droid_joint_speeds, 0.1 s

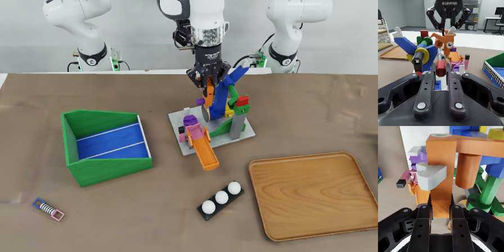R joints 28 3 22 -113 -12 127 -140, 413 48 208, 24 8 -97, -30 95 1, 23. L joints -8 -62 -89 -140 22 123 -110, 206 16 198, 95 25 -16, 25 -97 0, 18. Camera 1030 -45 896, -58 3 -82, 2 100 2

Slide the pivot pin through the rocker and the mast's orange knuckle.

[0.02, 0.05, 0.03, 0.06, -0.04, -0.03, 0.07, 1.00, 0.00, 0.00, 0.00, 0.00, 0.00, 0.00, 0.00, 1.00]
